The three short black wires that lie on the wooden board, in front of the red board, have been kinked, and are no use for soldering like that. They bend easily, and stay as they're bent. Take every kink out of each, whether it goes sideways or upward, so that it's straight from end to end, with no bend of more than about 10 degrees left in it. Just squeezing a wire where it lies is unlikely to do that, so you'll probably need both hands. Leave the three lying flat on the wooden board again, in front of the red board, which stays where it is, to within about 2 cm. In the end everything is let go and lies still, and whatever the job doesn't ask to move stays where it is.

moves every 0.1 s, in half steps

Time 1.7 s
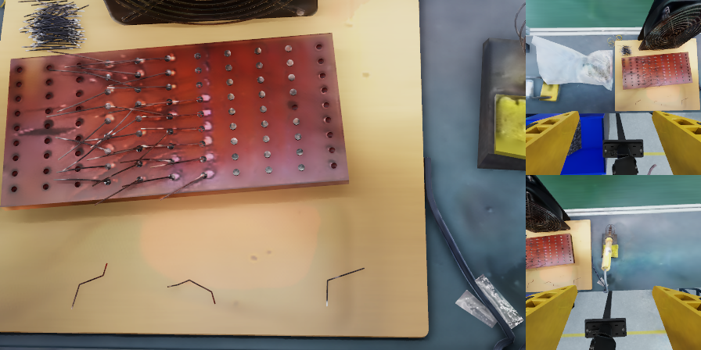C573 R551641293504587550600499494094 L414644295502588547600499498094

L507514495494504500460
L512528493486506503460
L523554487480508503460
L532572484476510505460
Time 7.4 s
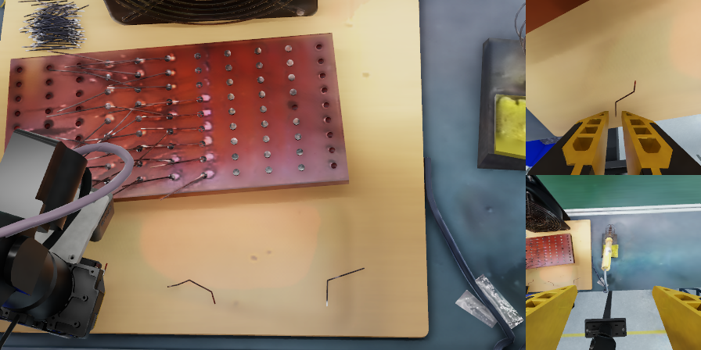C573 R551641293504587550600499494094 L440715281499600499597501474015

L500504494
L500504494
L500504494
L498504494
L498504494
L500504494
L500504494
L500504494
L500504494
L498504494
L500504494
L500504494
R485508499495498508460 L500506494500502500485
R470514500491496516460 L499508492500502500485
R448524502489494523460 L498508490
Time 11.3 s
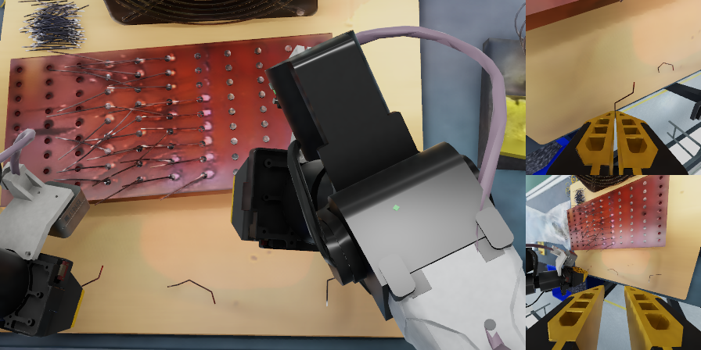C573 R487673295456586524589545503024 L442708280534594495590465474000

R415540495486498520500 L512450532512500468500
R437534491484500514500 L510458528510500475500
R438532489484500514500 L512460526509502473500
R428532495487500517500 L512464526507500472500
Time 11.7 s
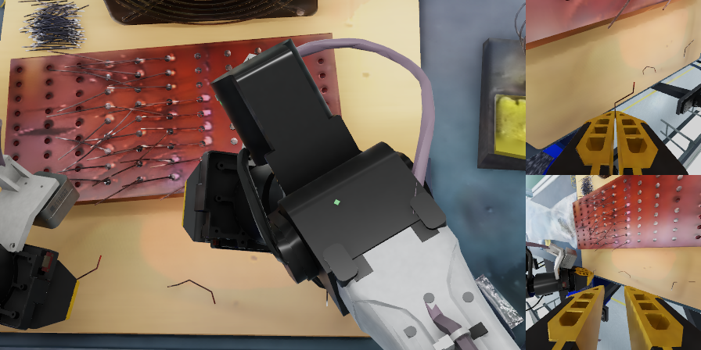C573 R476678295449584520586552503024 L443705281546589496585455473000

R414540493485498518500 L510464526507500468500
R438536489483500513500 L509466524507500474500
R442534487484500514500 L509466524509500471500
R442528492485498518500 L509466524508500469500
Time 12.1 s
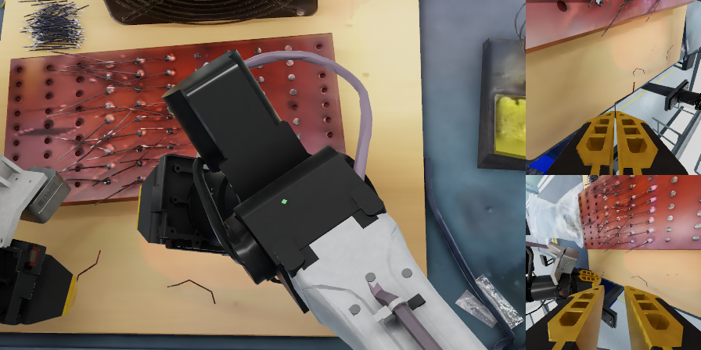C573 R466684296443580517582558502024 L444703281556582495579444474000

R439530490485496518500 L507468525508500469500
R455528487483496513500 L507470525510500475500
R461522487485498512500 L505472524511500483500
R462516489488496515500 L502474523511500490500
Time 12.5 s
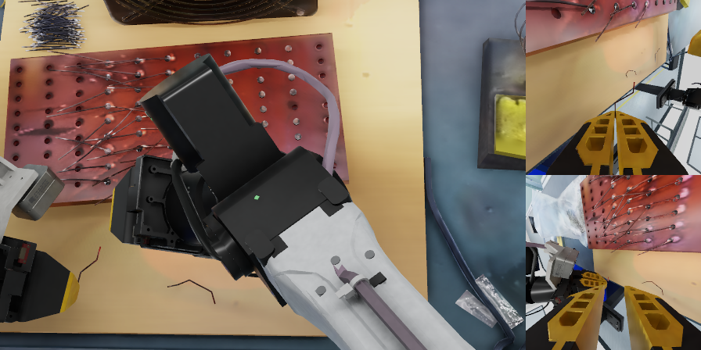C573 R460687296437577512578563500024 L445702282564577495573437473000

R462518490488496515500 L499476522508498493500
R467520486487496511500 L499478520506498493500
R472518487486496509500 L497478520507496495500
R478512487490496508500 L498484518505498496500
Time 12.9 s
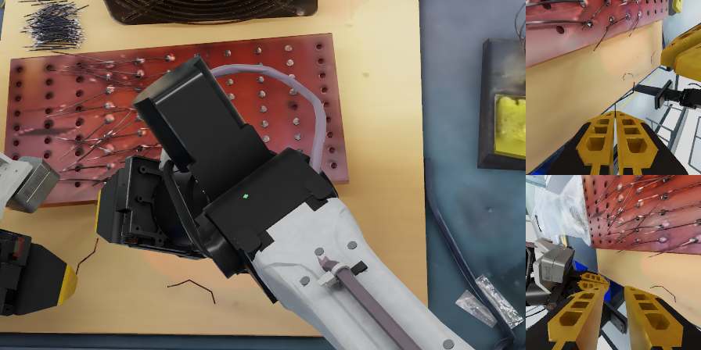C573 R456690295434574509574567499024 L445700284566575497572436472000

R479510489490496512500 L499490509
R477512489488496515500 L500494504
R477516489485494516500
R481516490486496514500
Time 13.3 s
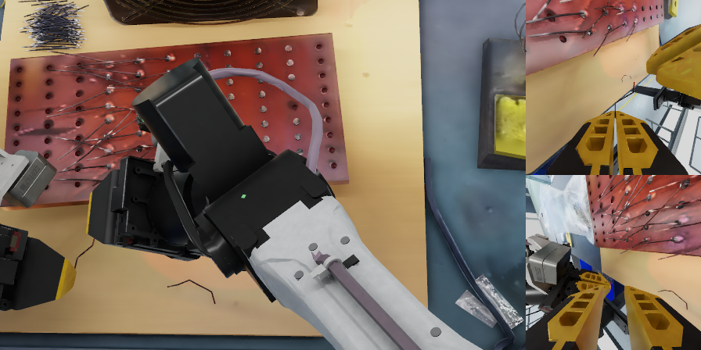C573 R454691295429570506570571498024 L445699284567575498571436471000

R488510490489496510500
R493504492491498505500
R493504494493498505500
R492504496495500504500
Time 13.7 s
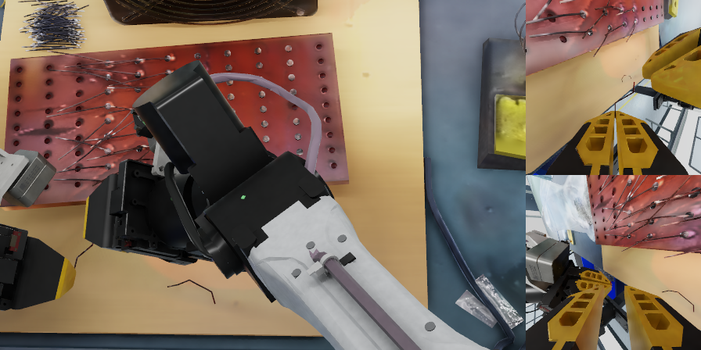C573 R453691294427568503568573498024 L445699285567575498571436472000

R494504496494500502500
R497504497
hold
hold
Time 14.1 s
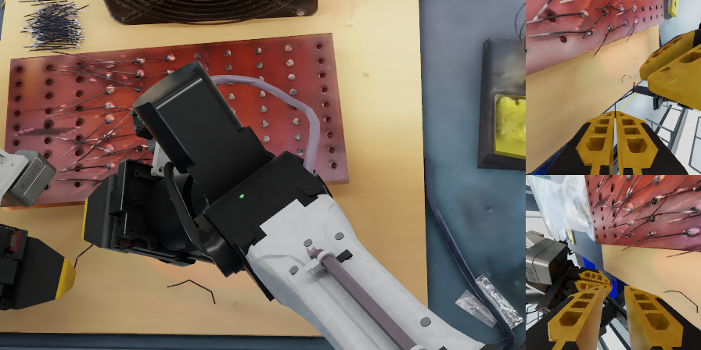C573 R452692294427568502568573496024 L445699285567575498571436472000

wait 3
R496498501
R494496502
R488498502498502501500
R482498504
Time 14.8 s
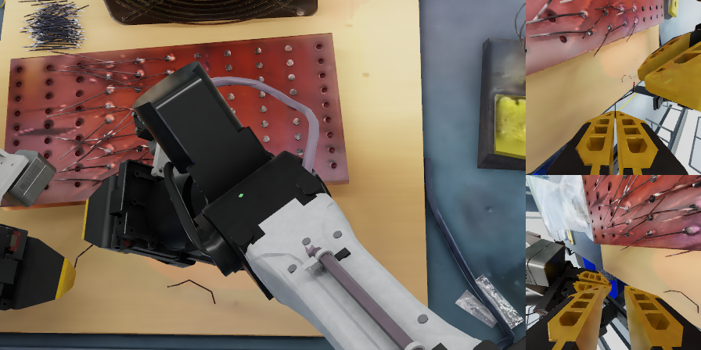C573 R452693294427568501568573494024 L445699285567575498571436472000

R482494504
R481492505
R477490508
R476494509
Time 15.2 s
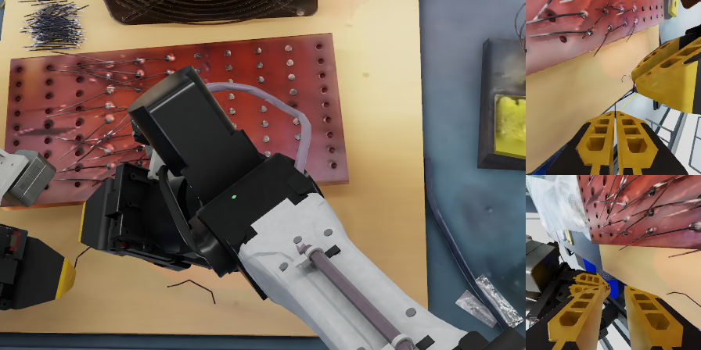C573 R451695293427569500568573492024 L445699285567575498571436472000

R476496509
R480492509
R484488510505500502500
R487484511507500502500
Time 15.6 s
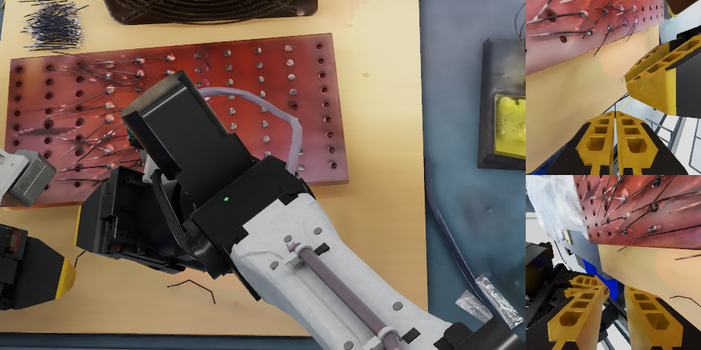C573 R450696293427569499568572492024 L445699285567575498571436472000

R487482511507500502500
R487482511508500504500
R488482513508500504500
R491486510507500502500
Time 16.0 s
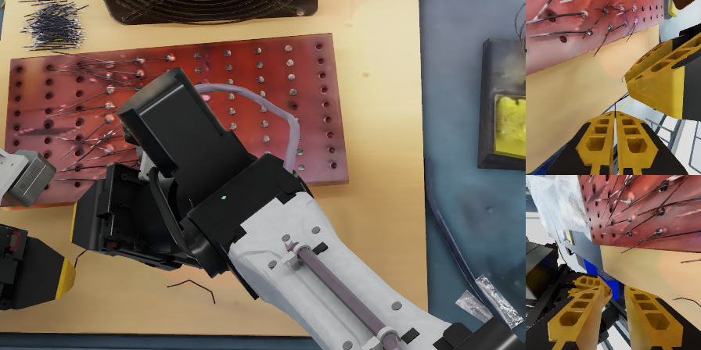C573 R449695294427568500568573493024 L445699285567575498571436472000

R494490507
R497496503
hold
hold
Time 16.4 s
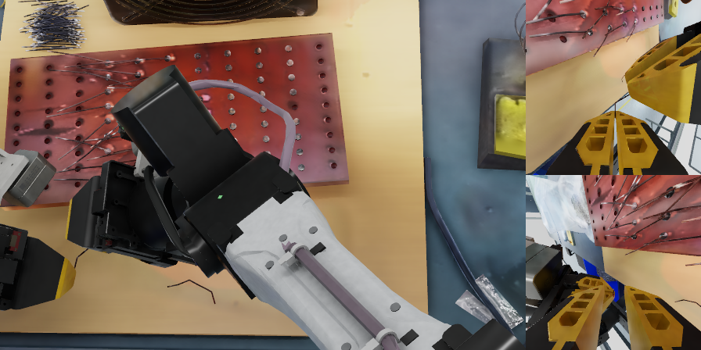C573 R448694294427568502568573494024 L445699285567575498571436472000

hold
hold
R500498500500500500477
R500498500500500500477
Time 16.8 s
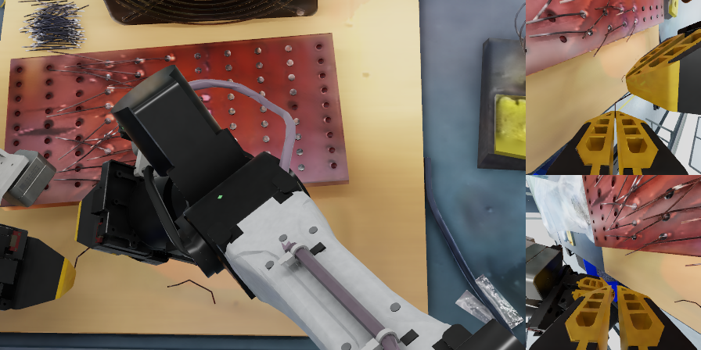C573 R448694294427568502568573494003 L445699285567575498571436472000

R498498501500500500495
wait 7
L504498492
R499500498503498501500 L506494487
R501500497 L510492481
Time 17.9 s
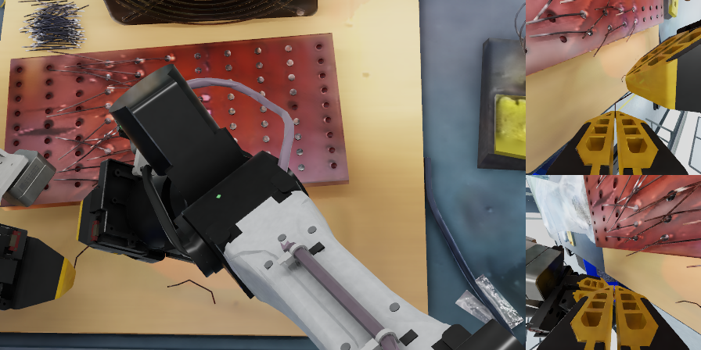C573 R448694295427568502568573494000 L444699284567575498571436472000

R502500499504496500500 L513490478
L514490480
R501502497504496500500 L517490477
R503504497504494500500 L521488477
